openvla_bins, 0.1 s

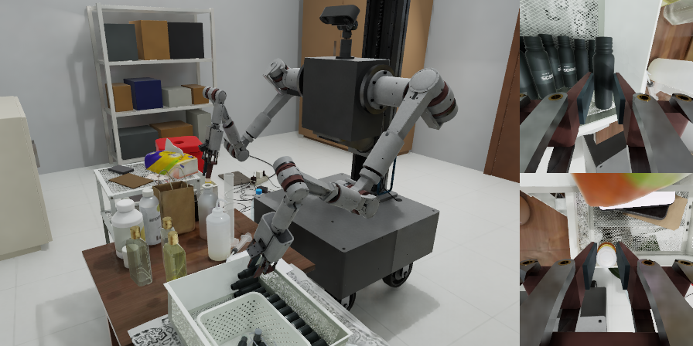R -216 2 1519, -20 95 23, -51 -30 81, 23. L -12 251 978, -28 67 69, -50 -71 49, 22. Camera 672, 0 -94 -34

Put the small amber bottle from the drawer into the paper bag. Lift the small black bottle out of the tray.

129 116 120 124 135 133 55 127 112 122 127 129 130 47
